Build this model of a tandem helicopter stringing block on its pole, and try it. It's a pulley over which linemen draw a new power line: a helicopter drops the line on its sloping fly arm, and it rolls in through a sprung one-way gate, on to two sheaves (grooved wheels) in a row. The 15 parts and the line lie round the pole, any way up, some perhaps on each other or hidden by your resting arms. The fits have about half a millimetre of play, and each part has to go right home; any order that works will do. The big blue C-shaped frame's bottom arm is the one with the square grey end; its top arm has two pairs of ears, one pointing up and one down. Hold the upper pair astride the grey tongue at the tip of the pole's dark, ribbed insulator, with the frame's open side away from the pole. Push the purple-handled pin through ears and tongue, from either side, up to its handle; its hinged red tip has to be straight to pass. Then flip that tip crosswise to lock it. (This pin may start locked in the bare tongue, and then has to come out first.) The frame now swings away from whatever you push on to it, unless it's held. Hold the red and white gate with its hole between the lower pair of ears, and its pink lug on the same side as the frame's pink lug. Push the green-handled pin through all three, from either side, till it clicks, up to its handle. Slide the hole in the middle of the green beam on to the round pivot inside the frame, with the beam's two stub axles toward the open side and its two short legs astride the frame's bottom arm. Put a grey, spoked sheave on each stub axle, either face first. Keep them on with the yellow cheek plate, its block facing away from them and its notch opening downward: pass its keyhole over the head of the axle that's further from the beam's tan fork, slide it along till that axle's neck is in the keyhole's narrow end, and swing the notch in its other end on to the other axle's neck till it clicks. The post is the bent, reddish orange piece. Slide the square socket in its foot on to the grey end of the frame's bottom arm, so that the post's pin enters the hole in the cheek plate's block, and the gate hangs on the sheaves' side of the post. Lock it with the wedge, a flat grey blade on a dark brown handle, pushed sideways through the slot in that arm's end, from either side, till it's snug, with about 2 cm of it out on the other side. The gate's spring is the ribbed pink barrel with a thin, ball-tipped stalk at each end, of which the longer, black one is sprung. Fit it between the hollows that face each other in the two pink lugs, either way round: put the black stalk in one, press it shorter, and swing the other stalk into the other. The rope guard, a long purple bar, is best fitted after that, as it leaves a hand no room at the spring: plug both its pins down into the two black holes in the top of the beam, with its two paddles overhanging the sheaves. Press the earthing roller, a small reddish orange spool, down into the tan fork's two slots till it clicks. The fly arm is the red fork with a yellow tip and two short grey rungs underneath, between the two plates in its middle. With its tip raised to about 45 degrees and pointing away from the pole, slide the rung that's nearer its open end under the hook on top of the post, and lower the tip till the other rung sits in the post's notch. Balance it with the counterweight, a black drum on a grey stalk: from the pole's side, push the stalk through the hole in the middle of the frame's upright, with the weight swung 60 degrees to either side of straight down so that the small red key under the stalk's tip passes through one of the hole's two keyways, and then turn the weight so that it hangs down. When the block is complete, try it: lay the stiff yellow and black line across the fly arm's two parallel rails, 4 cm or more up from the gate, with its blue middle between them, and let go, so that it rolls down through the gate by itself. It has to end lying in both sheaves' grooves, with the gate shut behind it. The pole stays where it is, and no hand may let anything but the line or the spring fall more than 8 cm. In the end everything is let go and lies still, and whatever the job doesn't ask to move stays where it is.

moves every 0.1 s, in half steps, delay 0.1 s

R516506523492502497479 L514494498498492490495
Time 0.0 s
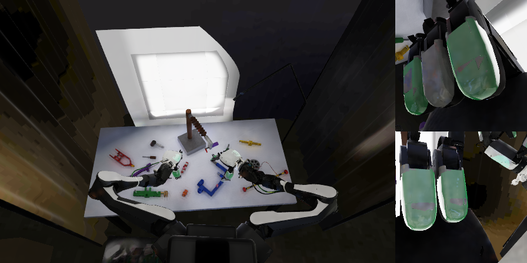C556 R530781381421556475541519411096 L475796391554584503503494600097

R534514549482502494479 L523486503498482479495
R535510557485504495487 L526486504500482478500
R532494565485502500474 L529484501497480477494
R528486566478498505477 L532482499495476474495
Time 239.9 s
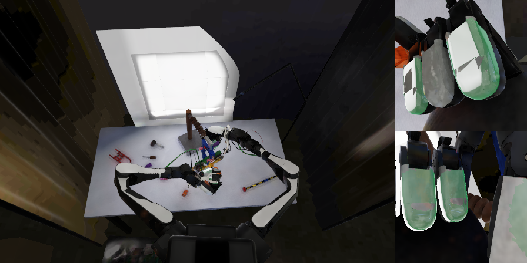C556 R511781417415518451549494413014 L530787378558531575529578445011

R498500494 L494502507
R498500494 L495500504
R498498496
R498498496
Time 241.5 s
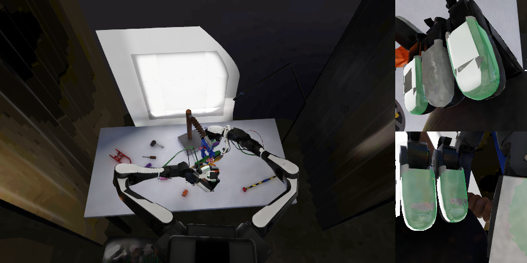C556 R511780417414518452548495413014 L527788383558528576529580448011

R500500496 L505510491508496508492
R500500496 L507506486501504502492
R500500496 L503504492493508499492
R500500496 L499504498490508498492
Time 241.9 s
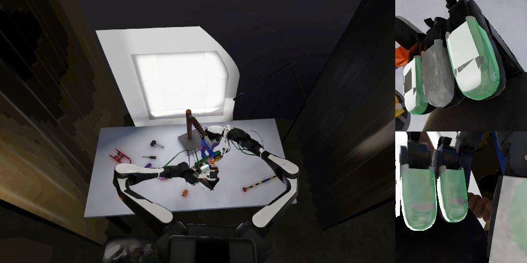C556 R511780417414518452548495413014 L526788384556527578529582451011

R500500496 L498502501490504496492
R500500496 L502504495496500500492
R500500496 L506506489502498504492
R500500496 L509506485
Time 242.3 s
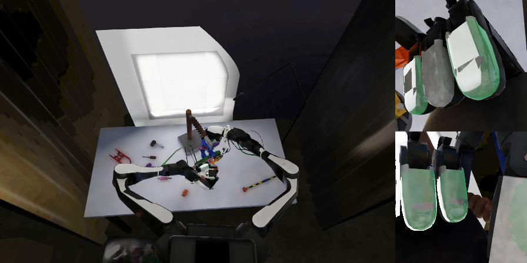C556 R511780417414518452548495413014 L526788385557528577529581449011

R500500496 L505506487
R500500496 L506506489
R500500494 L506506489
R500500496 L506506489
R500500496 L504506490
R500500494 L504506490
R500500496 L502504490
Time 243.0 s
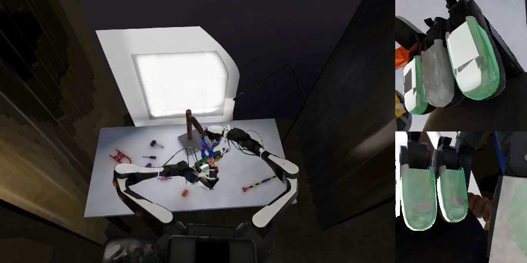C556 R511780417414518452548495413014 L526788385557528578529582450011

R500500496 L501504493
R500500496 L501504493
R500500496 L501504493
R500500496 L500504496
R500500496 L500504496
R500500494 L500504496
R500500496 L500502496
R500500496 L500502496
R500500496
R500500496
R500500496
R500500496 L499502498498500501529
R500500496 L499502498500500500529
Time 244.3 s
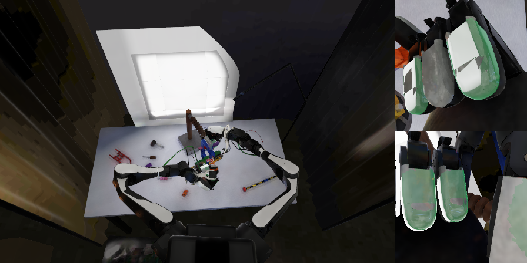C556 R511780417414518451548495413014 L526788385557528578529581450012

R500500496 L499502498500500500521
L500494506501500497513
L501492508503500497508
L502492510504498498506
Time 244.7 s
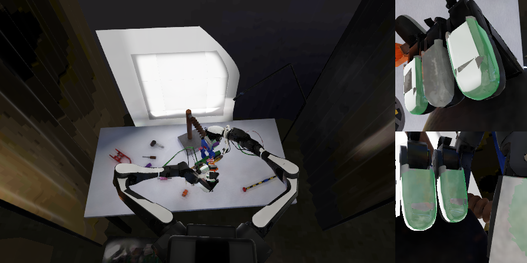C556 R511780417415518451549494413013 L526790383557530576527581447030

L501492508504498498505
L502492506503500497505
L503492503
L503494503
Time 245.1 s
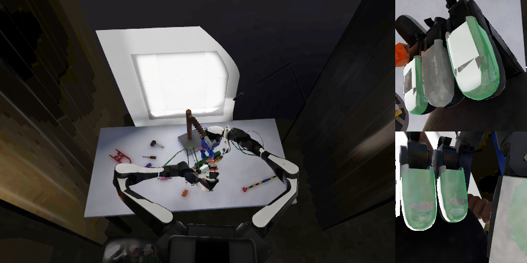C556 R511781416415518451549494413013 L526789383557530577527581448031

L503496501
hold
hold
hold
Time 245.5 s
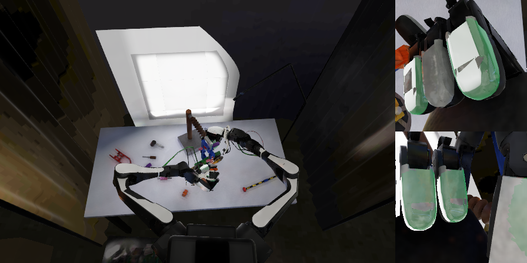C556 R511781416415518450549494413013 L526789383557529577528581449032

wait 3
L507484482
L513470464
L506470452504508505500
L497480451511516511500
L474502470517520519500
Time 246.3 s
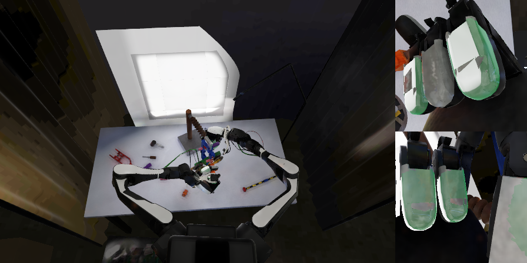C556 R511781416415518450549494413013 L527785378558528576525583450032

L463514483518524523500
L452524494519524525505
L447528498519522525505
L445532497517522525505
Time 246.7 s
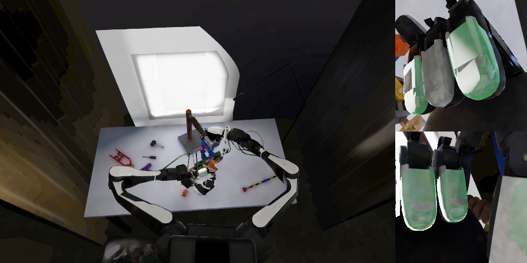C556 R511781416415518450549494413013 L521787375568526569505592460032

L442532496515524526505
L439532500514522529505
L436532503514520529505
L436532503514522529505
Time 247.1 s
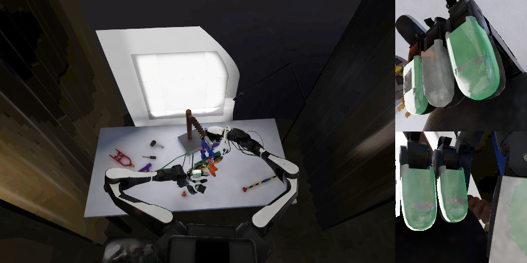C556 R511781416415518450549494413013 L511793374574531559482595473033

L434532502514522529505
L430530504512522529505
L429530506511522532505
L427528511513520531505
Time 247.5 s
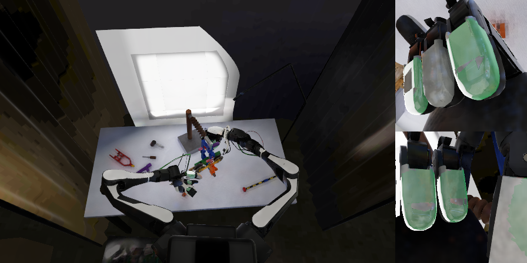C556 R511781416415518450549494413013 L500799373578540548460591488034

L427528511513520531505
L425526512511520532505
L425524512511520532505
L425522518511518532505
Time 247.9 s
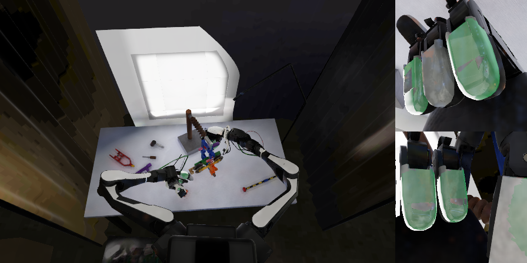C556 R511781416415518450549494413013 L486804375575552540441581505035

L423520519511518532505
L423516524511518532506
L424516526512518534506
L426512531514518533506
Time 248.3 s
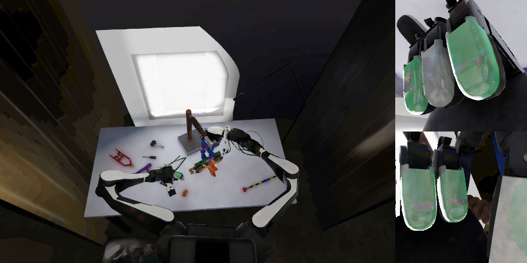C556 R511781416415518450549494413013 L473808379568565534427565522036

L429510532513520531505
L432508535513520531506
L436508538513520531505
L441506540514520529506
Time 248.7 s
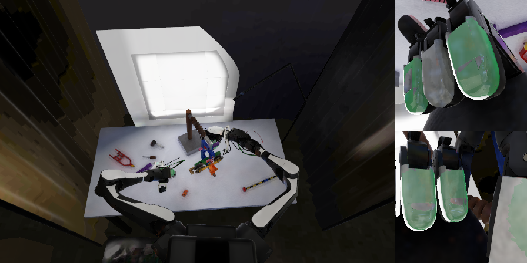C556 R511781416415518450549494413013 L460810386558575531420545540038

L444504543514522529505
L450504545514524529506
L456504549514524529506
L460504549513524527506
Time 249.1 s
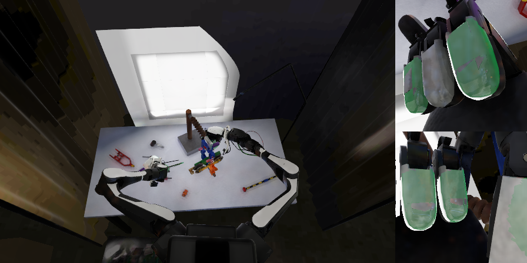C556 R511781416415518450549494413013 L449810395546583532421523557039

L465504552513524527506
L468506553511526526506
L471508554511526526506
L471508554511526526505
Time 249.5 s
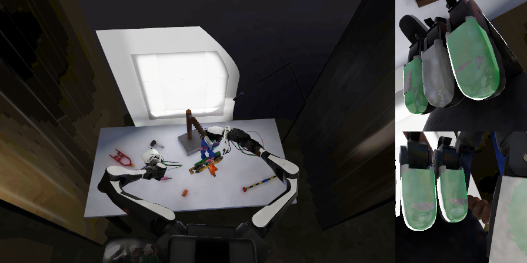C556 R511781416415518450549494413013 L442810405536588532430502572041

L471508554510526528505
L467508555506524530500
L464508559504524531500
L459502558504518531500
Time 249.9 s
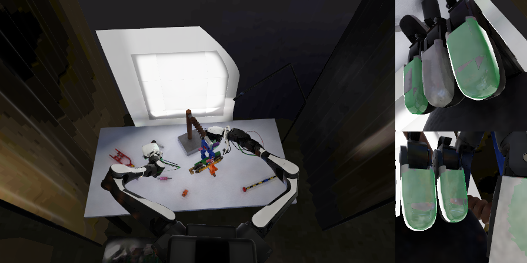C556 R511781416415518450549494413013 L436811416524592532446485583042

L456498551504512529500
L464498539503506523500
L471496529501502517500
L475496523499500513500
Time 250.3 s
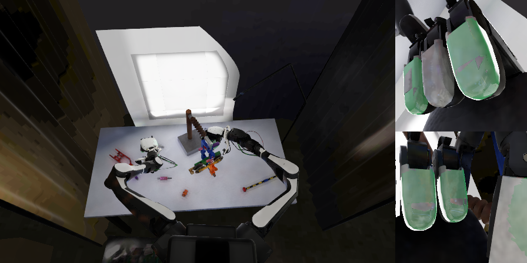C556 R511781416415518450549494413013 L428810425508594532457474587042

L477494518500500511500
L483494516502500510500
L488496512501500508500
L489498511500500506500
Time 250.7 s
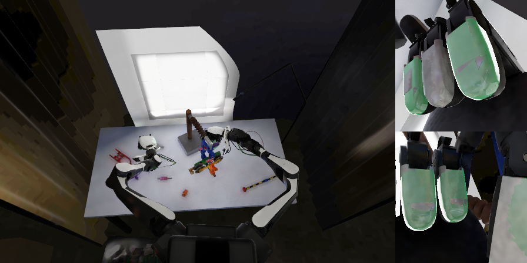C556 R511781416415518450549494413013 L424809428500595531460471587042

L489496511500500506500
L488496512
L489496511500500504500
L492498508
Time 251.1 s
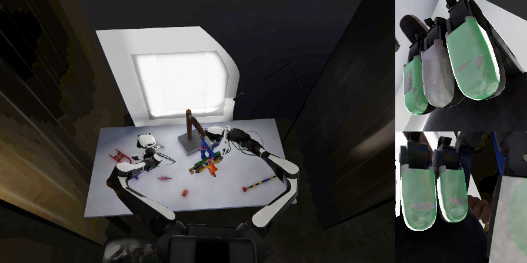C556 R511781416415518450549494413013 L421809430496595531461470587042

L500498504
hold
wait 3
L521504524
L537508547
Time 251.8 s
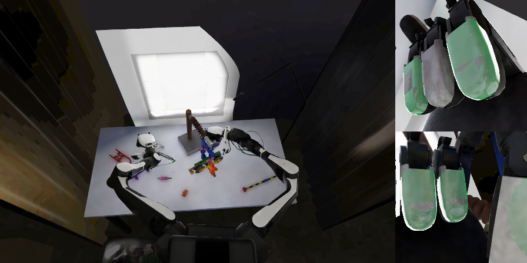C556 R511781416415518450549494413013 L421808431495595531461469587042

L547510556
L540528553
L529540548
L515532531
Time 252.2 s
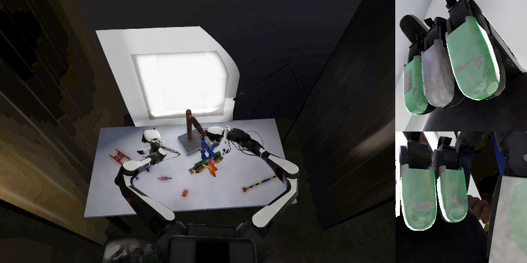C556 R511781416415518450549494413013 L427811440495595531462469587042

L508530518
L501532513
L494522507501498502491
L496512502500498500491
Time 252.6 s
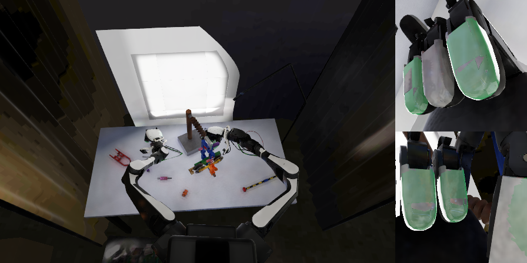C556 R511781416415518450549494413013 L429817444496595532461469587042

L498504501500498500495
hold
hold
hold
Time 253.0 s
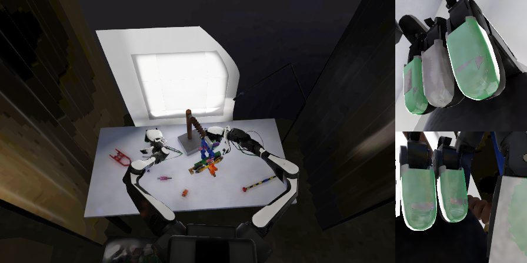C556 R511781416415518450550494413013 L429818445496595532461469587038

hold
L500498500500500500491
L500500500500500500491
L499500498500500500494
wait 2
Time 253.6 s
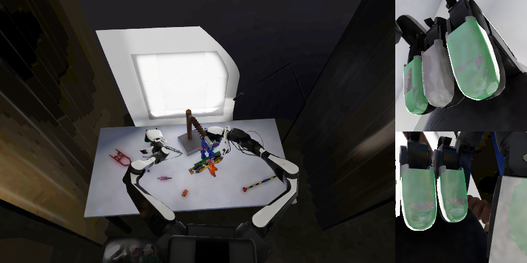C556 R511781416415518450550493413013 L429818445496595532461469587031

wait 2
L500500500500500500486
L500500500500500500486
L500500500500500500491
L500500500500500500492
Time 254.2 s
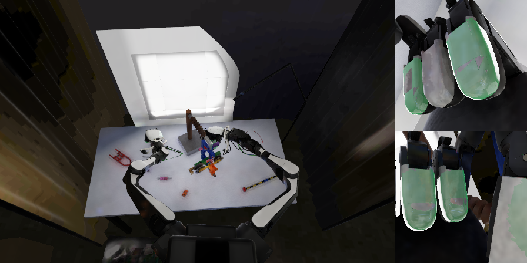C556 R511781416415518450550493413013 L429818445496595532461469587026

L500500500500500500492
L500500500500500500492
L500500500500500500485
hold
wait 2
